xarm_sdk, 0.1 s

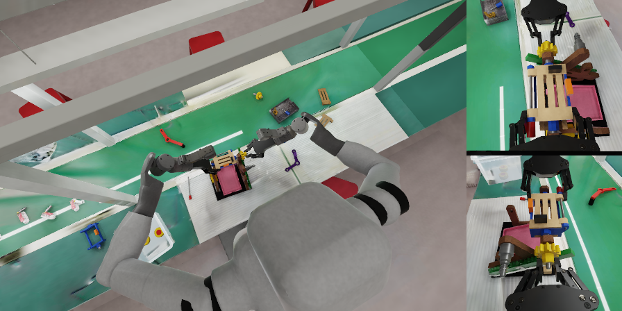R 348 -87 134, 11 86 -49, 99 -13 0, 18. L 373 58 143, -9 -71 -70, -99 13 0, 68. Camera 129 95 1014, 26 -13 -96, -45 -89 0
right.set_servo_cartesian([348.2, -87.1, 134.2, 179.9, -60.6, 82.9])
right.set_gripper_position(210)
left.set_servo_cartesian([373.1, 58.4, 143.4, 179.9, -45.5, -97.4])
left.set_gripper_position(799)

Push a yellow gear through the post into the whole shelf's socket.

right.set_servo_cartesian([348.8, -83.6, 134.1, 180.0, -60.5, 82.8])
right.set_gripper_position(169)
left.set_servo_cartesian([372.2, 58.6, 142.7, 179.7, -45.4, -97.4])
left.set_gripper_position(317)
